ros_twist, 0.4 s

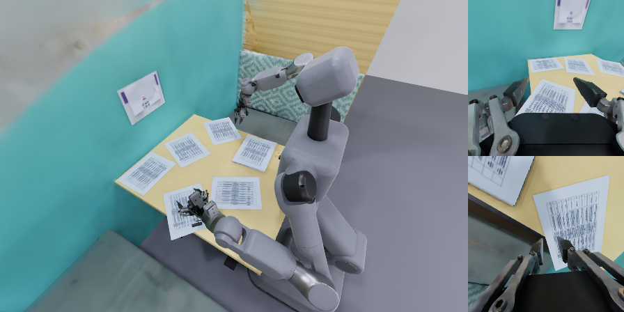R 554 -407 76, 20 8 -98, 73 65 20, 32. L 415 328 214, 92 -28 -28, -28 -96 3, 88. Camera -23 672 991, 34 -61 -72, -87 -49 0

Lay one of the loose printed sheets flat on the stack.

right_twist: {linear: {x: 0.012, y: -0.010, z: -0.018}, angular: {x: -0.09, y: -0.13, z: 0.20}}
right_gripper: {position: 0.030}
left_twist: {linear: {x: 0.000, y: 0.000, z: 0.000}, angular: {x: 0.00, y: 0.00, z: 0.00}}
left_gripper: {position: 0.088}
